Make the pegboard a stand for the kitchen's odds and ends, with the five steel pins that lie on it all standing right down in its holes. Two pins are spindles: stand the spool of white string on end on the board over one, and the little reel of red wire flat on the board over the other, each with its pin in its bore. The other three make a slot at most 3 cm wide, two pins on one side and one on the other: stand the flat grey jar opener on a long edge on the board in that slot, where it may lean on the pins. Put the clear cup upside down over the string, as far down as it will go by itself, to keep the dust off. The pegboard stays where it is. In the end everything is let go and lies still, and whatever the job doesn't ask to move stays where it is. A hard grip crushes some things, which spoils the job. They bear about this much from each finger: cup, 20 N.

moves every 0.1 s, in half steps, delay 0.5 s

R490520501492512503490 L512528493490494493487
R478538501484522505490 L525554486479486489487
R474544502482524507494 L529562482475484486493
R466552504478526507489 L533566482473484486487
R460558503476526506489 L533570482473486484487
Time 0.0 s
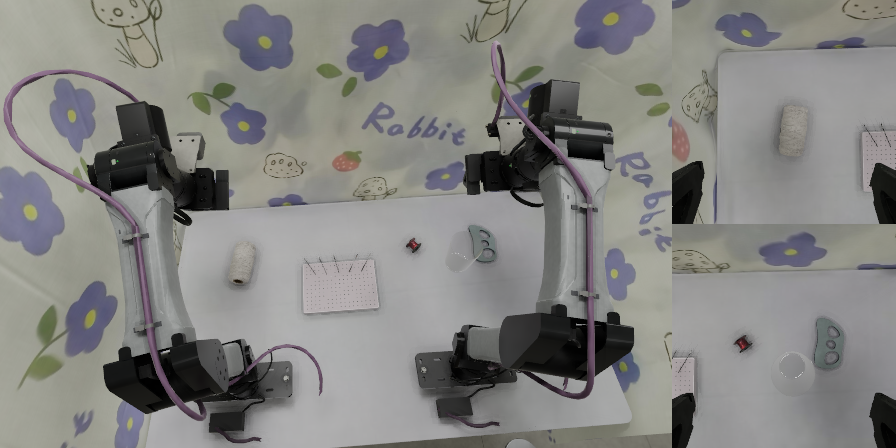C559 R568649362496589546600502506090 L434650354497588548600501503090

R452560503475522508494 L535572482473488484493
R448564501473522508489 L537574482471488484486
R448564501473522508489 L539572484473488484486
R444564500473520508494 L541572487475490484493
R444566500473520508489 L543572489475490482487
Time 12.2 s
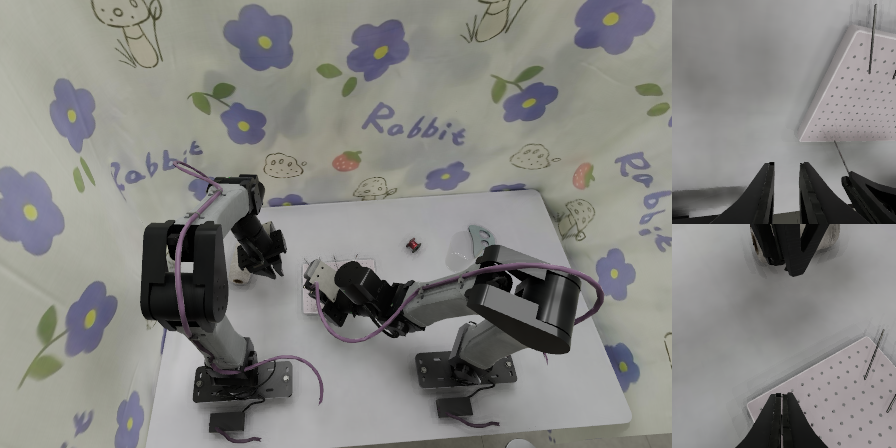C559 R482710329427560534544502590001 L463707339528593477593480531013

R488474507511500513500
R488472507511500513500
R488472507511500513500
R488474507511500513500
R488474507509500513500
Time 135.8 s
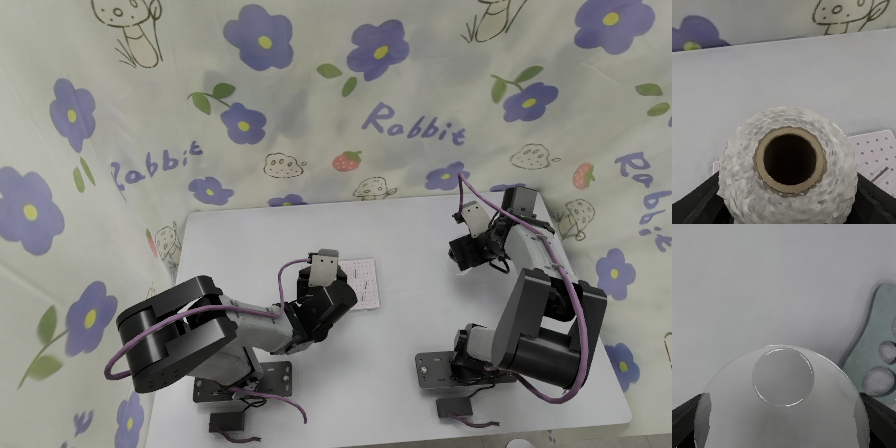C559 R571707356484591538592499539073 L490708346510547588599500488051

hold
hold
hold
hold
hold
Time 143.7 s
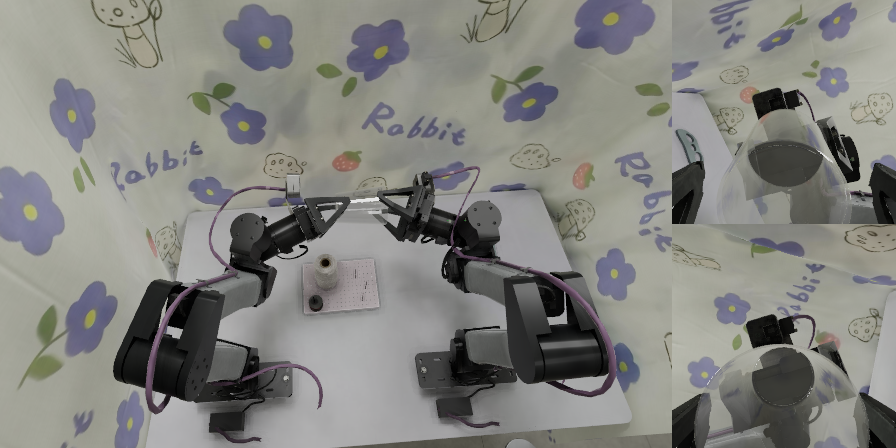C559 R516659356406491533496599516073 L502659356589488543508410457089

L506500500502500500495
L504496500504500500495
L502496500504500500495
L500498500502500500495
L500500500500500500495
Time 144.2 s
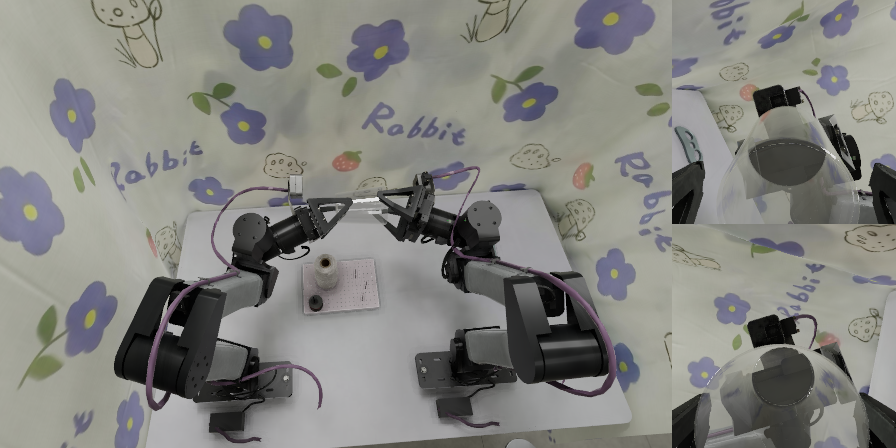C559 R516659356406491533496599516073 L503660356589488543508410458087

L500500500500500500495
L500500500500500500495
L500500500500500500495
L500500500500500500495
L500500500498500500495
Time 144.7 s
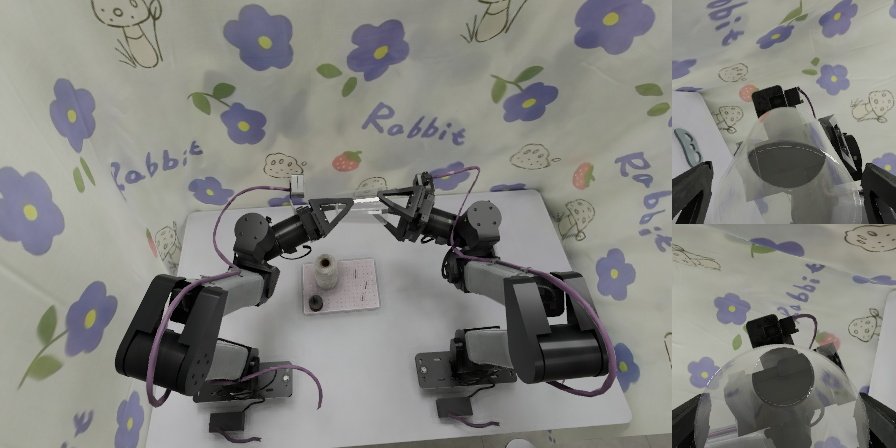C559 R516659356406491533496599516073 L503659356589487543508410456078

L500500500500500500495
L500500500500500500495
L500500500500500500495
L500500500498500500495
L500500500500500500495
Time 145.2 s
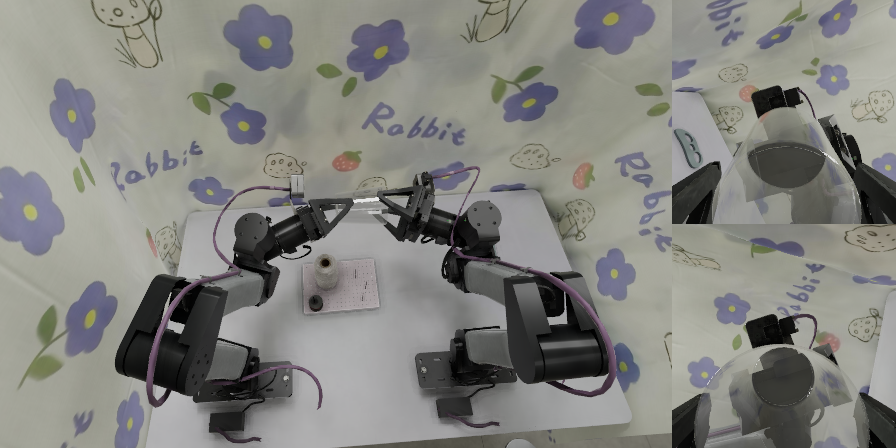C559 R516659356406491533496599516073 L503659356589487543508410456069

L500500500500500500495
hold
hold
L500500500500500500508
hold
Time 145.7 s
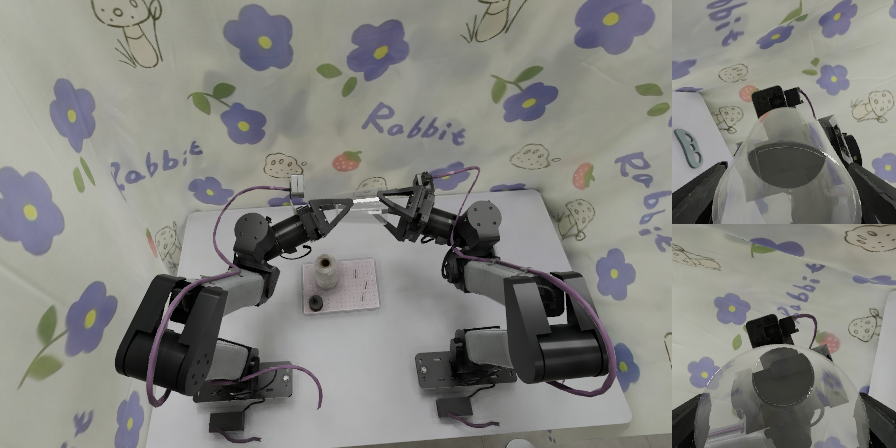C559 R516659356406491533496599516073 L503659356589487543508410456063

hold
hold
R498500500500498500517
R500500500500500500517
R500500500500500500510
hold
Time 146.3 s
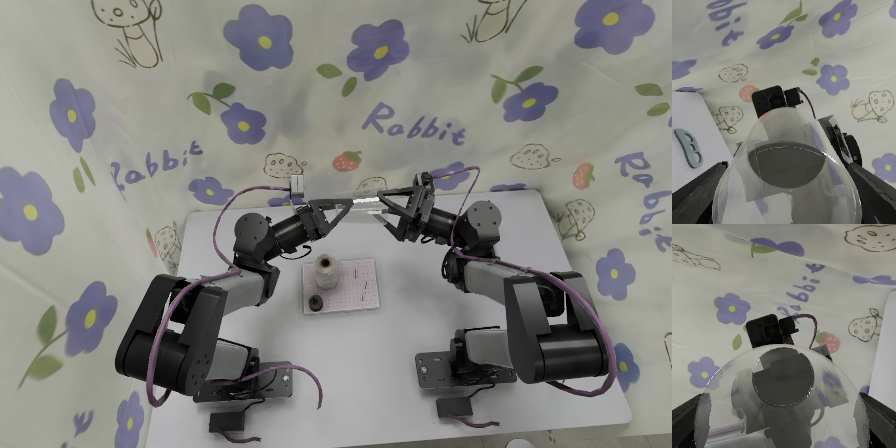C559 R516659356406491533496599516073 L503659356589487543508410456062

hold
hold
R504500502
R510500505
R523504513498506498500 L500504502498498502500
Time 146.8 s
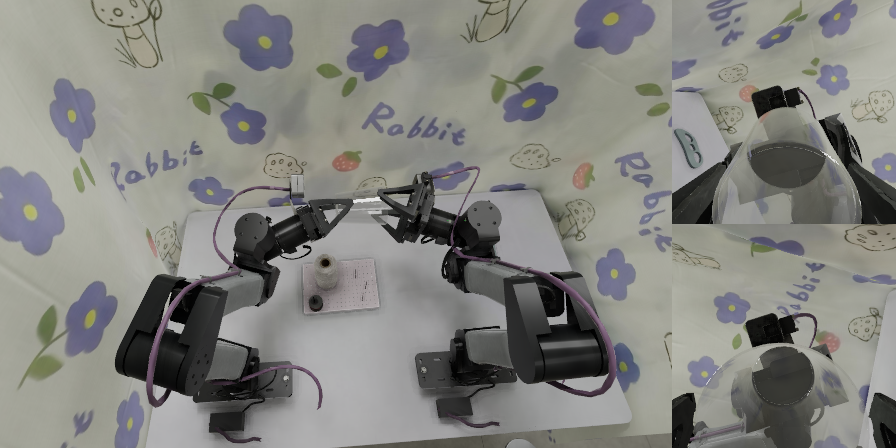C559 R516660356406491533496599516089 L503659356589487543508410456062

R535506522498512498500 L500508504
R544518539497518492500 L499520514493494512500
R547528551497524486500 L501530522491492517500
R535526544497518488500 L501530520491492517500
R535524554499522484500 L498534524491490523500
R540526565499528480500 L498542528488488529500
R544528571499530480500 L498540530490486531500
R551532577500534476500 L496542526490488535500
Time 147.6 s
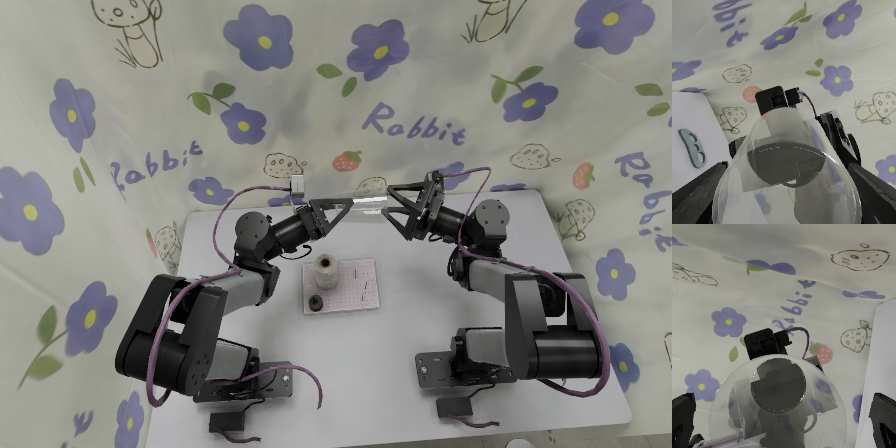C559 R523663361409495542501599513089 L503661358589491545512410458062

R553538579498536474500 L495544522489488541500
R550530571500532476500 L493538518492490538500
R552536567498530472500 L489536509491492542500
R556546564494528468500 L486538503491494544500
R547538551494522472500 L488534497492496538500
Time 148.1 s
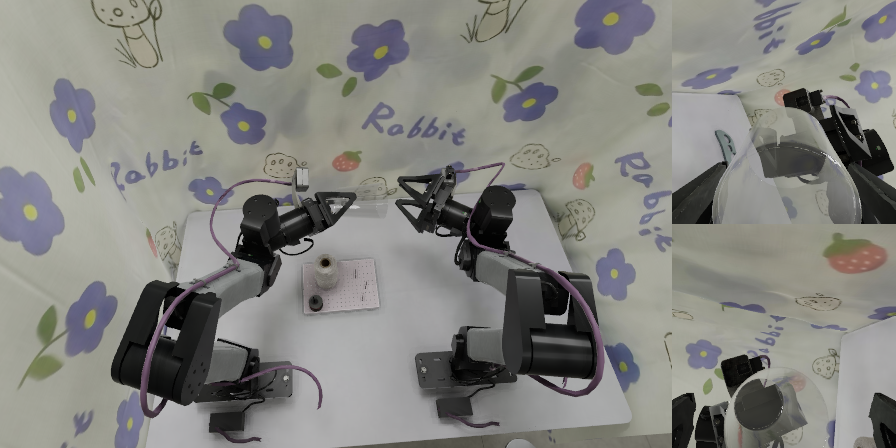C559 R530668371416505555512599510089 L503665364586506551528411463062

R551546543492520465500 L487530489492500540500
R558554538488518461500 L483532483489502545500
R548544531490514467500 L483524483492502538500
R554548529488514465500 L480522473492504540500
R560552528486516461500 L474528462489508543500
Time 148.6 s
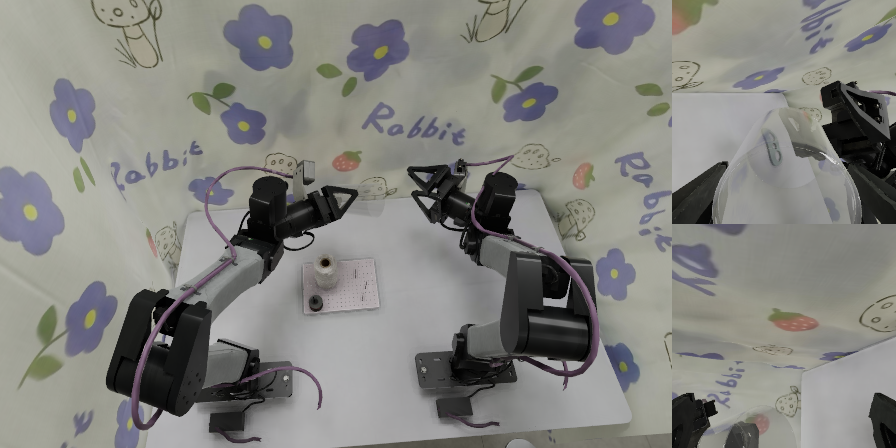C559 R539675383430519568529596503089 L502669368578527556550420468062

R549538525490512467500 L478524467490506535500
R555542519486510463500 L474518460492510538500
R557548516483508459500 L469520452489512541500
R566558506477504454500 L464514440487516547500
R569564492473500454500 L458510431487518549500
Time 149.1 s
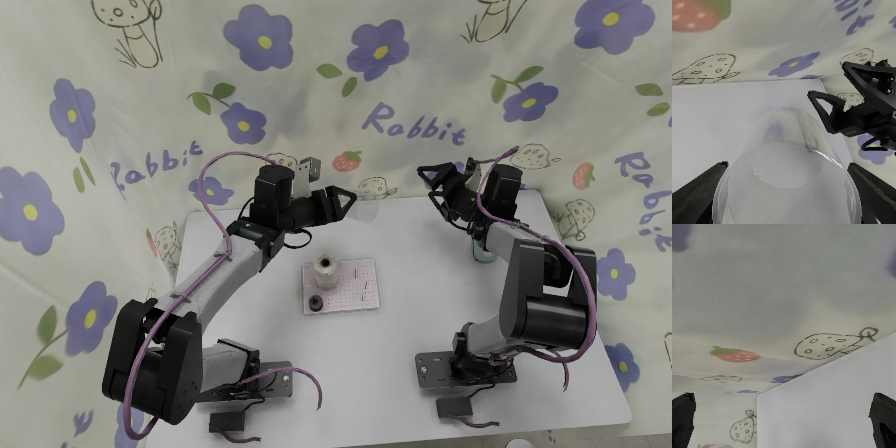C559 R548684388442537572547588493089 L500672366570546554568433470062

R566564478469496454500 L453512421487520551500
R564562470465492454500 L449518415483522553500
R564556466465488454500 L449520423485518553500
R565554462463488454500 L450518431485514553500
R561552454463484458500 L459524445489506553500
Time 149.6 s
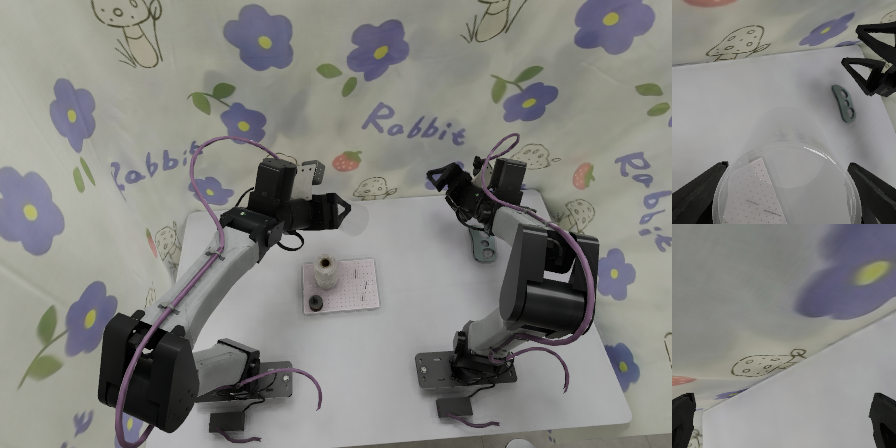C559 R559693390456557570565573481089 L495672360560563548580450466062

R555550447460480459500 L465526458493500554500
R550542437458476465495 L478534469493498554500
R546534431456472469495 L484542475493496554500
R543524425454468473495 L495540480491498542500
R541518420453466475495 L501532480492500530500
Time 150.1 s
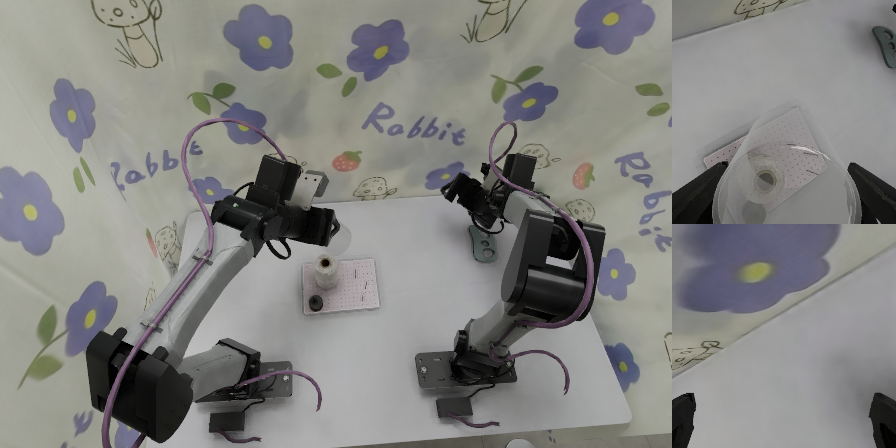C559 R571703386472578555583549473089 L489672350543581540587474459062

R539516418453466477495 L495518486493496518500
R537514418453468479495 L491508489495494510500
R526512438463476486495 L487506491496494506500
R525510445467480486500 L487506491496494504500
R525510453471482484500 L489506491494494504500
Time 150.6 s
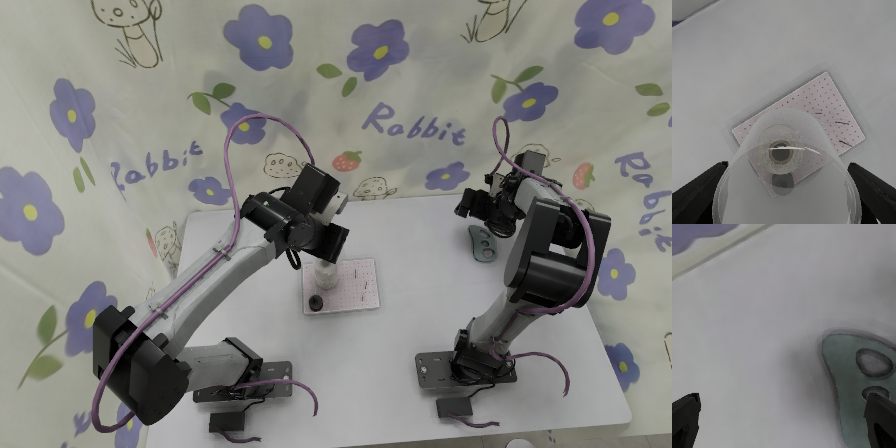C559 R581708376482593532594526478082 L491677345522590537588498453062

R524508461475486486500 L489506489494494504500
R524512471479490485500 L491504491496496504500
R521512479481494485500 L494504494
R519514483483496485500 L496502496
R515510487487498489500
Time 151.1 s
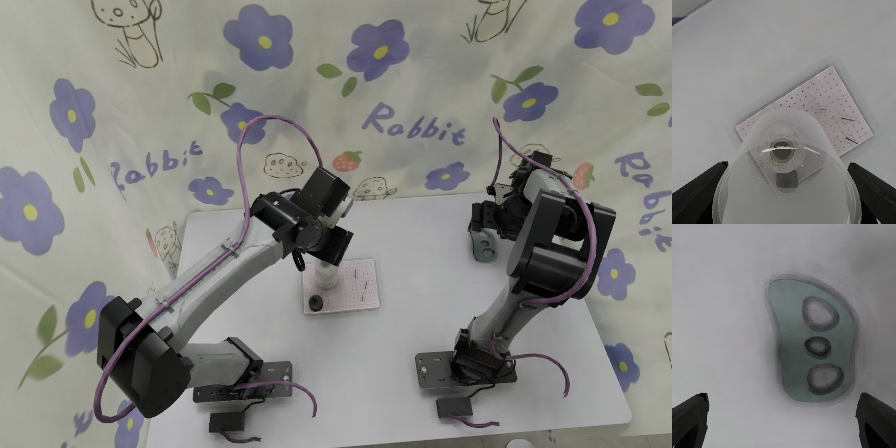C559 R587710367490599513599512488075 L491678345519591537589500454062

R505508490490498493500
R496510494492496496500
R490514495492496498500
R488518493490496497500
R491516489490498499500
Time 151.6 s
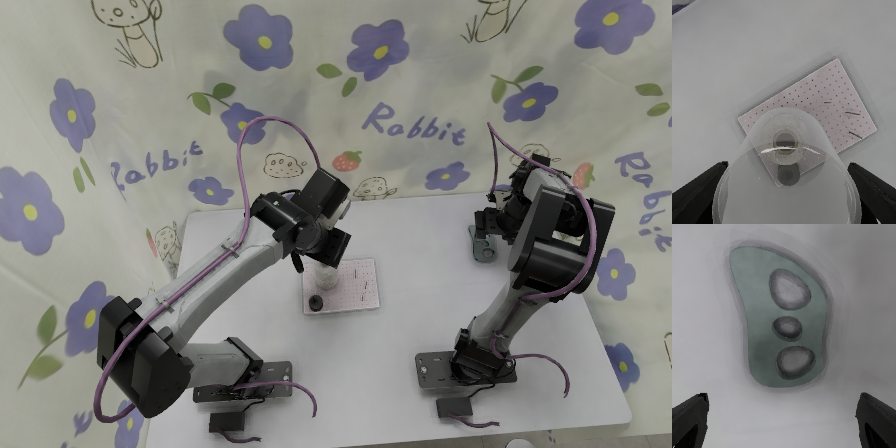C559 R591713364498600504600503491075 L490679344517592536589501455062

R493514486490500499500
R493510484490500499500
R493510484490500501500
R493508486492500501500
R493508486492502501500
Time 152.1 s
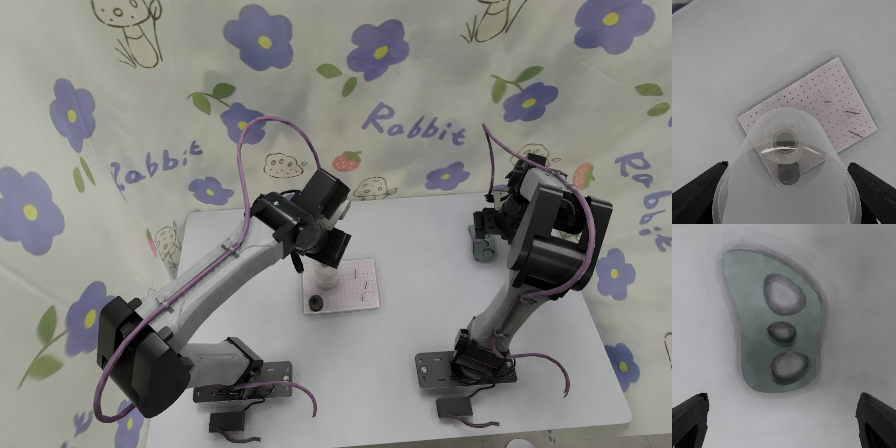C559 R590714365500600504600500493075 L490679344517592536589501455062

R493508486492502501500
R493506488492500501500
R495504490494502502500
R497500492
R498498496
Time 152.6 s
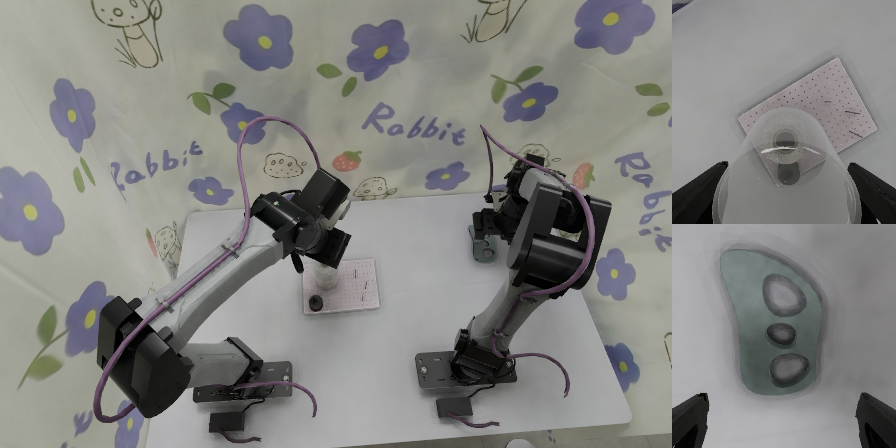C559 R591714365501600504600499493075 L490679344517592536589501455062

hold
hold
hold
hold
R503508508504500498500 L502504504
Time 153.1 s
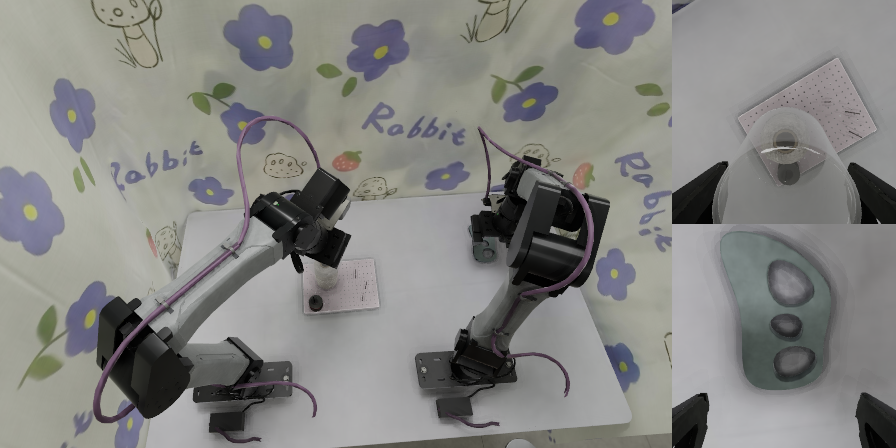C559 R590715363500600500600500493075 L490678344517592536589501455062

R505518512506500496500 L504508506500500498500
R507530514506498496500 L502514506
R507536514506498498500 L502520506
R505538514506498498500 L500524506
R505534512 L501524508
R505530512 L503526508
R505528512504498498500 L504530506
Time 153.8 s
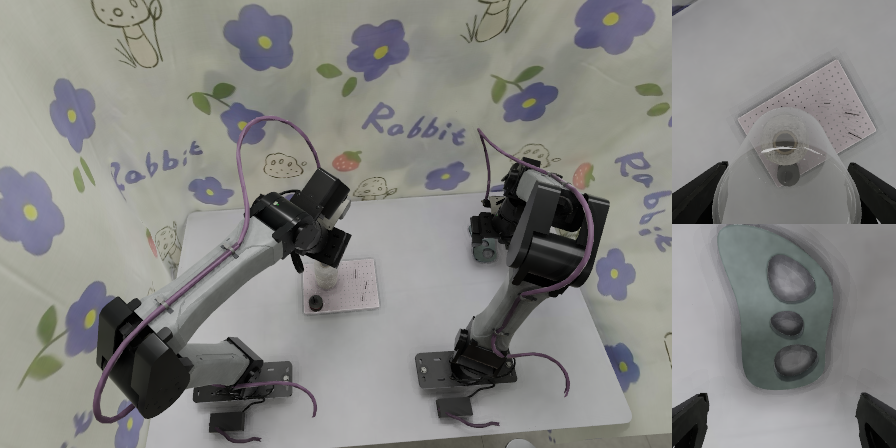C559 R590717363500600500600500492075 L491679344517592536589501455062

R503524508 L504534506502500498500
R504522506502500500500 L503536508
R502514504 L503538508
R503508508 L505536512
R503504508 L503542510
